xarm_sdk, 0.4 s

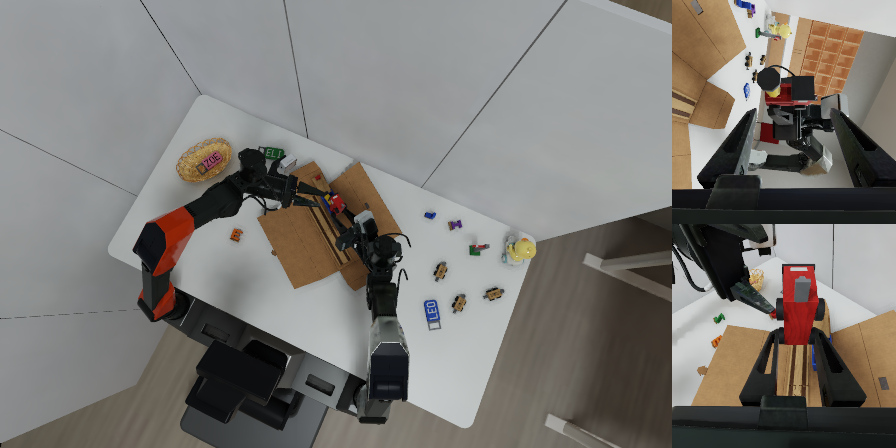R 426 -47 186, 47 86 -21, 82 -51 -25, 30. L 432 13 218, 22 -96 -20, 19 -16 97, 67. Camera 224 -130 1103, 19 8 -98, 41 -91 0
right.set_servo_cartesian([426.1, -46.8, 186.1, -130.2, -70.7, 10.0])
right.set_gripper_position(274)
left.set_servo_cartesian([432.4, 12.8, 217.8, 101.8, 8.3, 14.4])
left.set_gripper_position(617)

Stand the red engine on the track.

right.set_servo_cartesian([426.5, -49.2, 187.3, -130.1, -70.9, 9.9])
right.set_gripper_position(170)
left.set_servo_cartesian([433.4, 13.7, 216.6, 101.8, 8.3, 14.3])
left.set_gripper_position(625)
